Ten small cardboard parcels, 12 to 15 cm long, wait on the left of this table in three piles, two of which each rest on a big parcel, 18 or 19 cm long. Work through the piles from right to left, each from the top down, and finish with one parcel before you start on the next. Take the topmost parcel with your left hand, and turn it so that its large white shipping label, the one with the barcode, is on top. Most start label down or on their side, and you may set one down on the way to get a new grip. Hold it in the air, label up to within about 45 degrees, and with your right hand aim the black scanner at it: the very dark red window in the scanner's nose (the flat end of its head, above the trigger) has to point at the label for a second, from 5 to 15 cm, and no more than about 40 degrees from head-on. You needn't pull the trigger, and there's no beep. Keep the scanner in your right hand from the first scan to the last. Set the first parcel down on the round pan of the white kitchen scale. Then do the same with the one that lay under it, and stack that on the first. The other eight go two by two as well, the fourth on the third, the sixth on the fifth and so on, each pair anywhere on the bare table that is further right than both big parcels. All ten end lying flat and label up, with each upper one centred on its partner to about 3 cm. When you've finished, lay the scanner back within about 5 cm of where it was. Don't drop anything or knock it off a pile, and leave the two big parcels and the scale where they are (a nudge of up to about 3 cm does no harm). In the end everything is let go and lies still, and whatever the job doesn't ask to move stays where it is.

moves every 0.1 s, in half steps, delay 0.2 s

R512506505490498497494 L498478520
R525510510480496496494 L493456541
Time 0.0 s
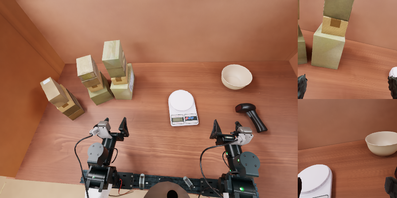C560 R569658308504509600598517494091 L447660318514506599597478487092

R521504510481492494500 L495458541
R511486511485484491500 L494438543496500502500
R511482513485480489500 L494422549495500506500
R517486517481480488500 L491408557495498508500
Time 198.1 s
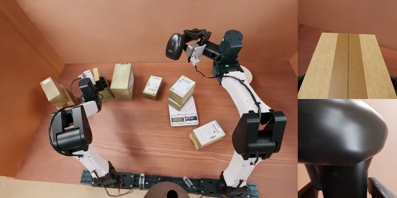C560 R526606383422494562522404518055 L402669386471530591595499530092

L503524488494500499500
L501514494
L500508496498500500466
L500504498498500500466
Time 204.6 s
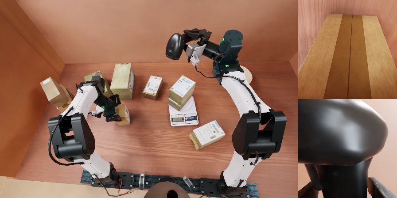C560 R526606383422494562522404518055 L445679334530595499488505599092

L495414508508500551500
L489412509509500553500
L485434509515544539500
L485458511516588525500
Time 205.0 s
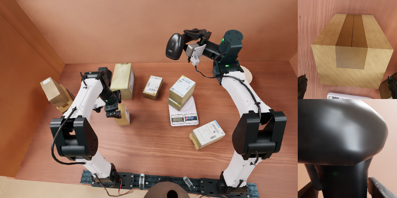C560 R526606383422494562522404518055 L447669334510599494490506599092

L486476505511626515500
L492476505511650509500
L497476506510662505500
L499476506508666505500
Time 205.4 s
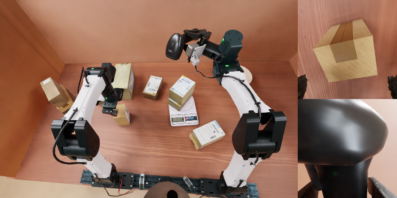C560 R526606383422494562522404518055 L446666334501600497534503594092

L499476506508670503500
L499476506508670503500
L499476506508672503500
L499478506508672503500
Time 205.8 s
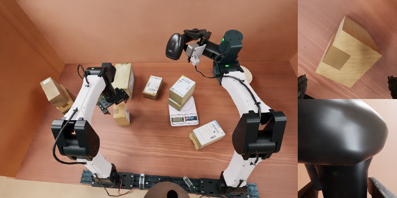C560 R526606383422494562522404518055 L445666334502600497594499535092

L501478506508672503500
L501478506508670503500
L501478506508670501500
L501478506508672501500
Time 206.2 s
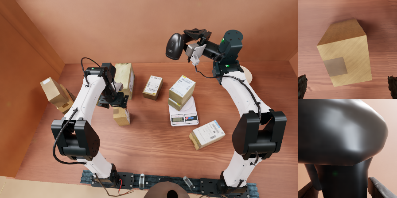C560 R526606383422494562522404518055 L444666333503600497594496467092

L503478506508672501500
L503478506508672501500
L501478506503626514500
L499478506502580526500
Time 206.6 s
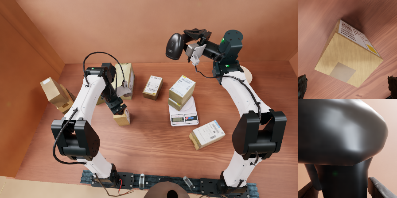C560 R526606383422494562522404518055 L443666334503600496542495409092

L497482506501544538500
L493490509500524546500
L489498509498514552500
L487504511501508556500
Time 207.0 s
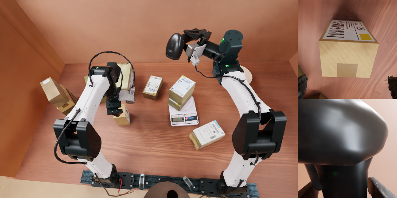C560 R526606383422494562522404518055 L444665333489599494512496401092

L485502513504504548500
L485500513507502538500
L487500509507500530500
L490504505504502526500
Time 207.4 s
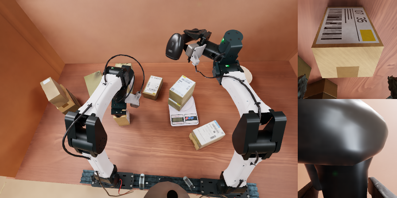C560 R526606383422494562522404518055 L443668334467594493509496401092

L494510503502502524500
L496508500500504520500
L496504500501504514500
L498498502501504510500
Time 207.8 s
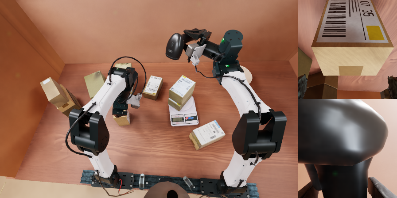C560 R526606383422494562522404518055 L442670334458591493510497401092

L498498502501504508500
L500496504503504508500
L502496504503504506500
L502498502501504506500
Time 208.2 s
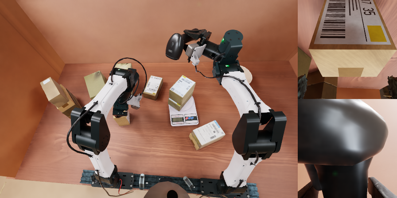C560 R526606383422494562522404518055 L442670334456590493510498401092

hold
hold
hold
hold
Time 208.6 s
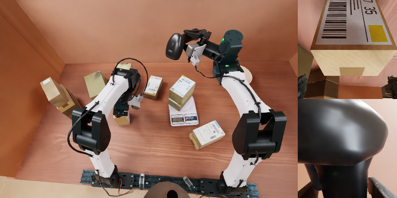C560 R526606383422494562522404518055 L442670334454589494509498400092

hold
L502502496502498500500
L503506494504496500500
L501510492
L499510494
L500510496
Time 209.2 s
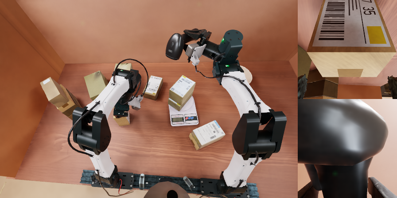C560 R526606383422494562522404518055 L442671333453588493510498401092

L500510498
L500514498
L500518498
L500534496
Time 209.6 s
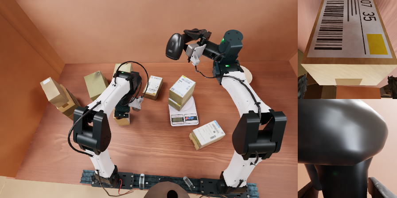C560 R526606383422494562522404518055 L442674334453588494510498401092

L500548496
L497558494
L497562494
L497544492
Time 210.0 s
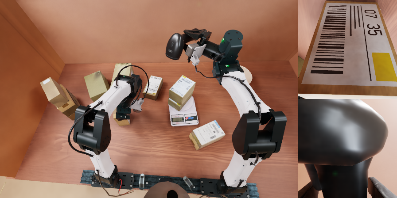C560 R526606383422494562522404518055 L442682334454589496511501401092

L497520492
L500504496500500500466
L500502500500500500466
L500502498500498500483
